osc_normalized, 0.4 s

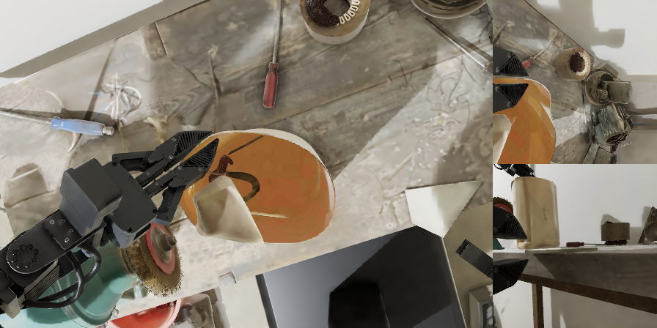R 66 -222 9, 76 65 -3, -4 0 -100, 25. L 324 93 236, 33 -65 -68, -88 -47 2, 8. Camera 290 -71 850, 0 19 -98, -25 -95 -18

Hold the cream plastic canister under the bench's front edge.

[0.005, -0.010, 0.000, -0.003, -0.002, -0.001, 0.51, 0.003, 0.001, -0.040, -0.002, 0.005, 0.001, 1.00]
